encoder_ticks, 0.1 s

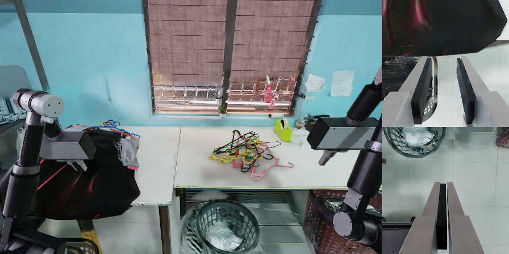R joints 166 -85 -77 -88 -17 147 -26, 615 -422 282, 26 0 -96, 1 -100 0, 0. L joints -141 -92 104 -107 -8 136 -19, 650 384 227, 35 0 -94, 1 -100 0, 18. Torso joints 354. Base. Head 0 24. Camera 133 2 621, 91 0 -41, 0 -100 1
3934,1082,1177,1049,1855,3718,1750,0,448,1001,3236,831,1962,3599,1827,18,354,0,0,2048,2048,2326

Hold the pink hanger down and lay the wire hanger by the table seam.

3934,1082,1177,1050,1855,3718,1752,0,449,1001,3236,831,1962,3599,1829,18,354,0,0,2048,2048,2326
